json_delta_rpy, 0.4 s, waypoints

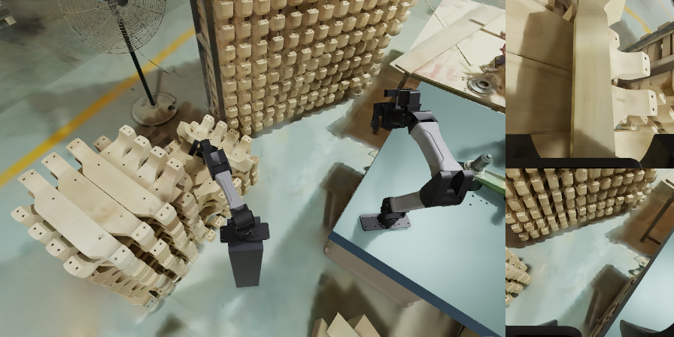R 332 -299 234, 74 -2 -67, -2 -100 1, 74. L 624 448 -270, 78 18 -60, 60 -50 63, 38. Camera -394 301 1109, 54 -5 -84, -9 -100 1

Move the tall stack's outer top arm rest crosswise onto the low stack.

{"right": {"position": {"x": 0.0, "y": 0.0, "z": -0.2}, "rotation": {"roll": 0.0, "pitch": 0.1, "yaw": 0.0}}, "left": {"position": {"x": 8.8, "y": 4.8, "z": -11.0}, "rotation": {"roll": -2.3, "pitch": -6.6, "yaw": 0.7}, "grip": 0.00}}
